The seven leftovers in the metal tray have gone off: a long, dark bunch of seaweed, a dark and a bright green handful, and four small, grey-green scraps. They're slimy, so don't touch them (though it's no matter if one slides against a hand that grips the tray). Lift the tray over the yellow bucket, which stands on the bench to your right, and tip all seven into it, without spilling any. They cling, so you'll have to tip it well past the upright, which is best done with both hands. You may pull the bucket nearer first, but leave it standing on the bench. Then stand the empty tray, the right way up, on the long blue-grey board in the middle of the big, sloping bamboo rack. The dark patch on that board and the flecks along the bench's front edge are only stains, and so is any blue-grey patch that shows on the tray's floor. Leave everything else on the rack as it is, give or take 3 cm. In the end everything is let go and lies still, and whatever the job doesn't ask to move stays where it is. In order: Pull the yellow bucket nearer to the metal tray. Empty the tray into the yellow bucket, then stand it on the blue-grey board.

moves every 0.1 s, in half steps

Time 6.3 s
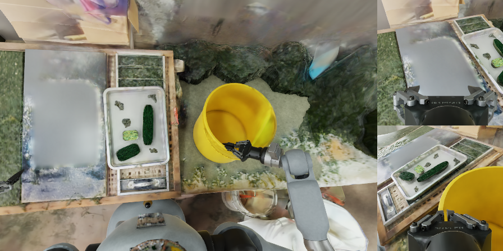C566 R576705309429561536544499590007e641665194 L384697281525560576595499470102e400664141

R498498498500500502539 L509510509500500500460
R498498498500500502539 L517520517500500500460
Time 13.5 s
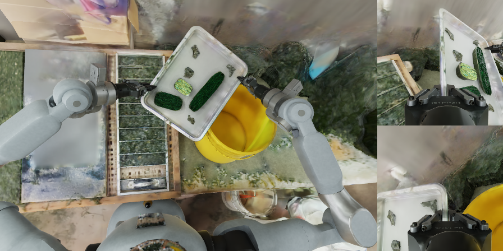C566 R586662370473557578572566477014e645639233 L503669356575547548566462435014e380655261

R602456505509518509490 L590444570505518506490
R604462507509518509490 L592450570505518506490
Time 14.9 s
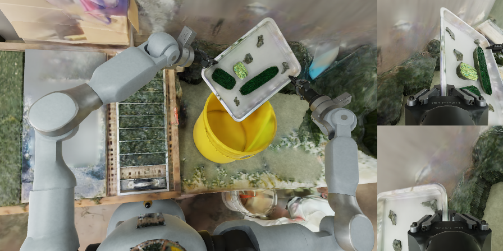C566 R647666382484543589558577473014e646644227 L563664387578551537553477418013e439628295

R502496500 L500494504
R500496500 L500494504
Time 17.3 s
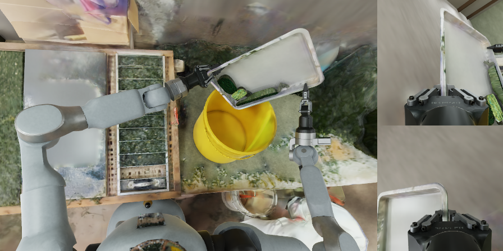C566 R650648361489456589573557537014e645657209 L567656375585487551551544426014e423644294

R489502421535504489490 L495520439535504489490e486562495
R487500417533504487490 L493520437535504487490e489570493
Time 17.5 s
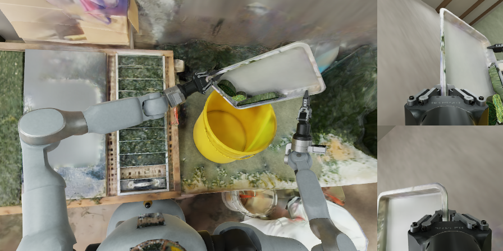C566 R648647352488444582576548543014e645659207 L566656369585476547552552432014e422650293

R483496412535504487490e486550471 L493516435533504487490
R482492408535504487490e481568466 L493512435533504487490
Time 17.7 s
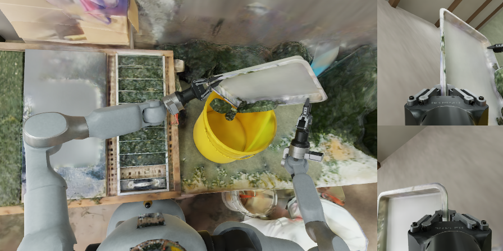C566 R647646343486434574579538548013e643664204 L565657362584466541554558439014e422656292

R480486404535506487490 L491508435533504487490e499568488
R480484402535506487490 L491504435533506485490e499578484
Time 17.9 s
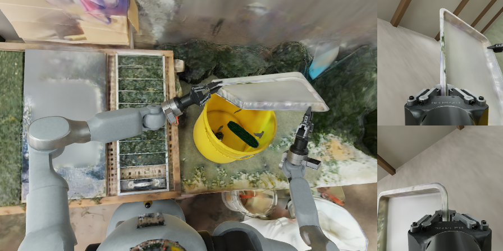C566 R645644332484426565582526551013e641671200 L564656355583456534556563446014e422662291

R474478399535506485490e455594460 L487496437533506485490
R472474399535506485490e445606461 L489490439533504485490
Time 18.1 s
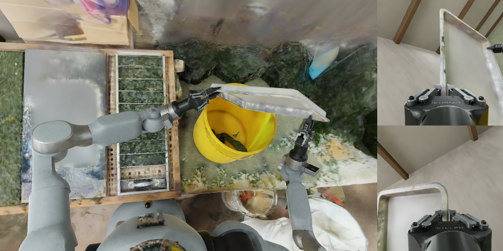C566 R642642322480419556584515551014e636679196 L563655348581447526558567454014e422667290

R475460392539506487490 L491476435535506485490
R473454391539506487490 L491468437533506485490e509548487
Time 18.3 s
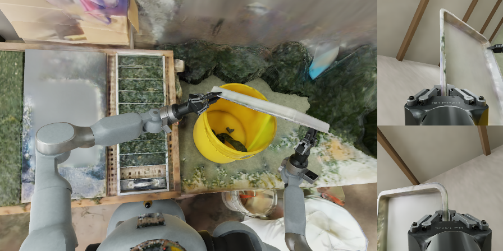C566 R639638311477413544586503551014e631688193 L562652340578440515561569461014e423671290

R474456407533506489490e445576485 L490464449529506486490e507542489
R474458424527506490490e442578493 L491468459523504488490
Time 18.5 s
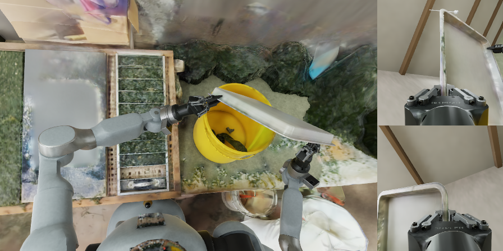C566 R637634302474410536587494548014e626694191 L560648335576435507563570467014e424674289

R488472455516502495490 L498480480513500493490
R495488486 L502496496
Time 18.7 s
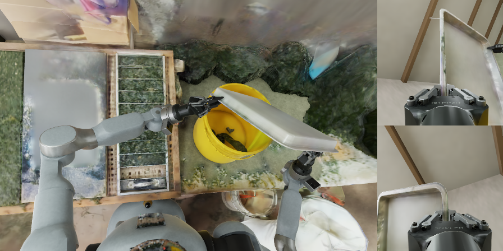C566 R636632298473409531588490547014e624698191 L560646333574433504564570469014e425675289

R496500500 L500504504
L500504504
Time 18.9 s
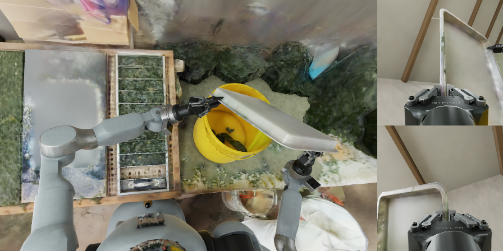C566 R636632298473409531588490547013e623698191 L560646333574433504564570469014e425675289

L500504504
L500504502
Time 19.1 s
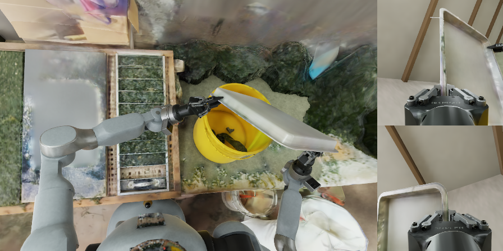C566 R636632298473409531587490547013e623698191 L560646333574433504565570469014e425675289

hold
hold
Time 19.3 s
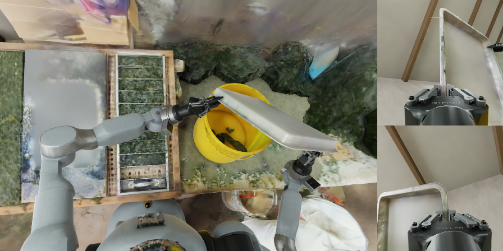C566 R636632298473409531587490548013e623698191 L560646333574433505565570469014e425675289

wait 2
R485486509492498501490 L484494501492498503490
R470474518484496503490 L468488499484498505490
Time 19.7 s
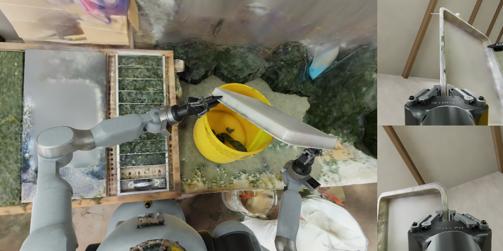C566 R634631300474410535587493549014e624697189 L558645334575434509564569467014e421674288

R445454529474494502490e492480455 L438478493474496504490
R431444538464492503490e488478449 L421474489463492505490
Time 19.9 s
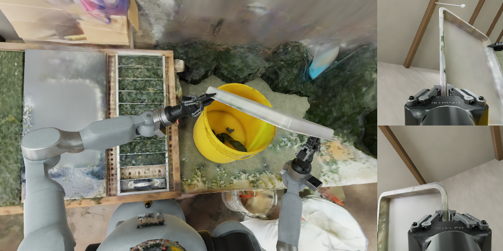C566 R630628304473414543586498551014e624695186 L553644335575436516564567463014e415672286

R412436541461490505490 L404470478457492504490e376488429
R401436550457488504490 L392468473456490502490e373492409
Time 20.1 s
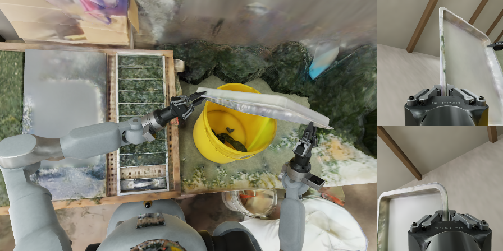C566 R622623309474421555584509553013e624690180 L544642334576442529564562455014e402670279

R387446555458486502490 L382474472456490500490
R385456552460486501490e521456494 L382480472458490498490
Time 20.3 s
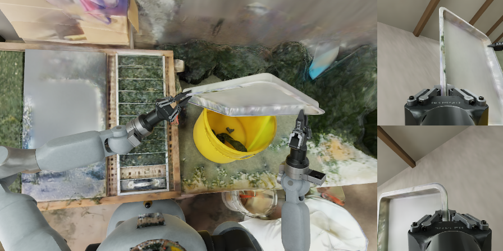C566 R607617317470434569580522556014e627682177 L528640333574450545567552447014e386667266

R383470552462488499490e525466512 L384490472460490499490e404476383
R383478552464488497490 L386496472462490497490e414480372
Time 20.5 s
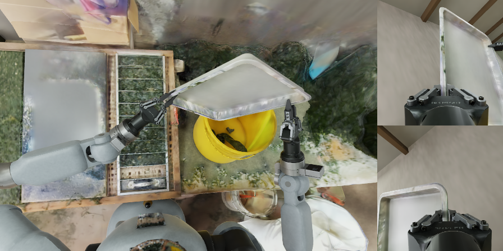C566 R598615322468442575578528555014e629680178 L518640332572456553569545444014e378664257

R381496552464488495490 L388510476464492495490
R382506548466490495490 L389518479466492495490
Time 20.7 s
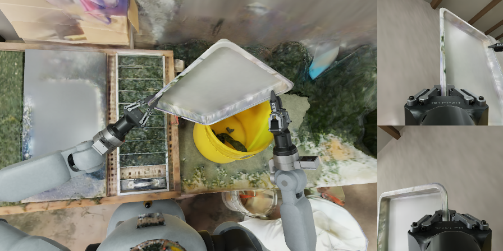C566 R583616329463457582576537554013e634674184 L502642330569466564573534440014e369660240

R380518546468492493490 L391530479468492493490
R380524544471492491490 L395538479470494493490
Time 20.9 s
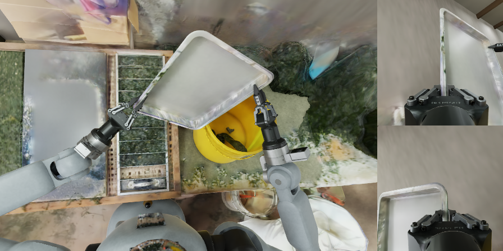C566 R573618333461465585575541552013e638670190 L493645329566471569575527439014e365656229

R382538542471492491490 L399552483471494491490e480458378
R384542540473492490490 L403558484471494489490e491454389
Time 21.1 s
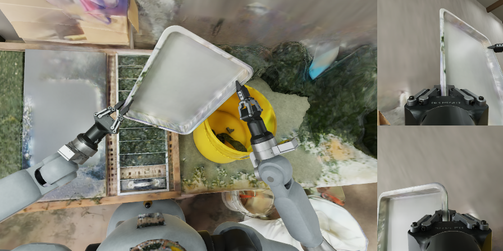C566 R558624338457479588575546548013e643661203 L480653328563479575577515438014e363650214

R386550539473494490490 L407564482471494489490
R387554537473494490490 L407568482473494490490
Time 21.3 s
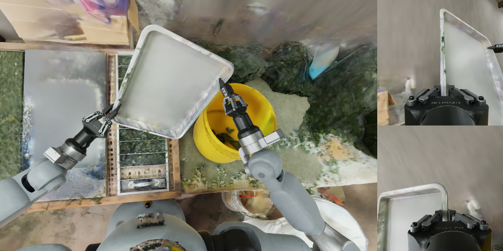C566 R547630342454491588576548544014e646653215 L469660326561485578579505439014e363644204

R389562533473492488490 L411576480473496488490
R391566533473492488490 L415578481473496488490
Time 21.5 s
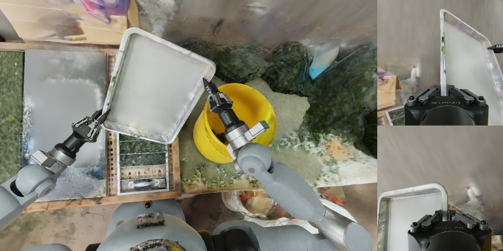C566 R535637345452502588577549541013e646644229 L460668325559491581580495441014e364639197

R393572533473494488490 L417580479473494488490e511448463
R393576531473494486490 L420580477473494488490e510448475
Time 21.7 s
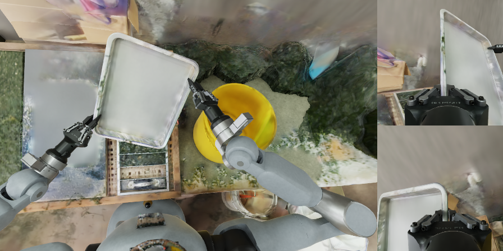C566 R527642348451510586578550538013e644636239 L453675323557495582581487443014e365635194

R397580529473494486490 L424580475473494490490
R399578530475492488490 L424576475475494490490
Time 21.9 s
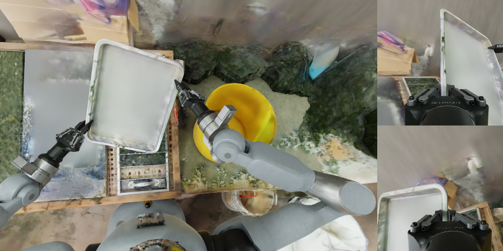C566 R514653351449524583580550534013e636627255 L443686320554504584582475448014e366630191

R399582528475492488490e420438614 L426576472475494490490
R399584526475492488490e413450607 L428574472477494490490
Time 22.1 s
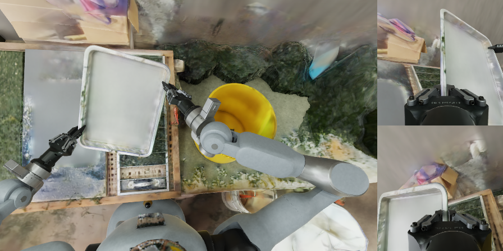C566 R506660353448532579580550532013e630622264 L436693318553509585582469452014e367628189

R402588524475492488490 L428572470477494490490
R404590522475494490490 L428572468477494490490
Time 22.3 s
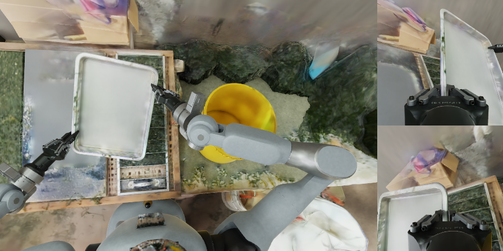C566 R496669355448542574582550529013e621618275 L429701315551515585582461458014e367626189

R402590518477494492490 L428566468479494492490
R404590516477492492490 L430564468479494492490
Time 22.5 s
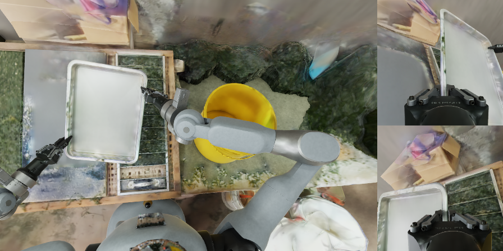C566 R484681356448552567583549526013e609618285 L419711310549523584581453465014e368625188

R404592514476492494490e413544575 L431562466479494492490
R403590512478492494490e414562571 L429560466480494494490
